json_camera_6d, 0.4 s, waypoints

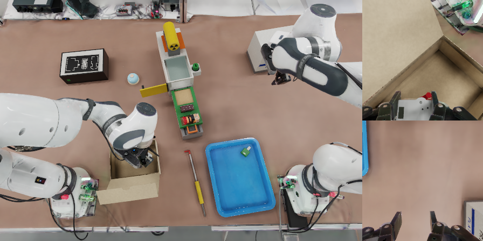R 393 -184 920, 1 35 94, -19 -92 35, 44. L -198 187 961, -25 65 72, -82 -54 21, 46. Camera 1053, -1 -35 -94
{"right": {"position": [0.393, -0.184, 0.920], "rotation": [-0.982, 0.182, -0.055, -0.190, -0.918, 0.347], "gripper": 0.044}, "left": {"position": [-0.198, 0.187, 0.961], "rotation": [-0.523, 0.535, -0.663, -0.816, -0.540, 0.207], "gripper": 0.046}}

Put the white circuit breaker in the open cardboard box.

{"right": {"position": [0.393, -0.184, 0.920], "rotation": [-0.982, 0.182, -0.055, -0.190, -0.918, 0.347], "gripper": 0.044}, "left": {"position": [-0.194, 0.193, 0.989], "rotation": [-0.516, 0.525, -0.677, -0.819, -0.535, 0.209], "gripper": 0.005}}
